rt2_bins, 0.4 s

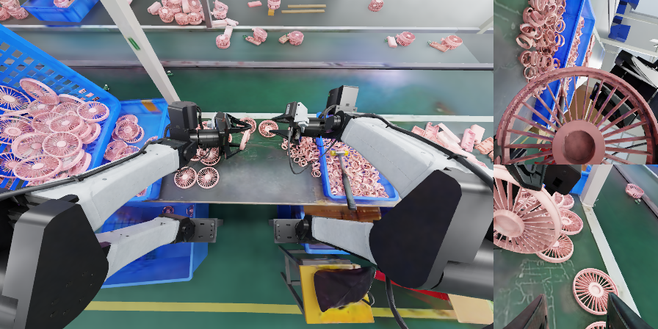R 331 -95 170, 30 89 -34, 93 -19 32, 38. L 292 7 158, 22 -94 -27, 28 -21 94, 88. Camera 50 -5 554, 35 0 -94, 1 -100 0

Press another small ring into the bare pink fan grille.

0 129 88 108 97 145 133 155 109 130 110 185 111 126 131
